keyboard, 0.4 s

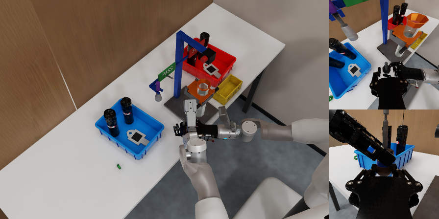R 77 1103 621, -100 0 4, 4 0 100, 30. L 79 1068 619, -10 64 76, 99 0 13, 47. Camera 1183, 0 84 55, 100 0 0

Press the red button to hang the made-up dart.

R> d2 r13 x30 L> d5 r28 s40 i3 e1
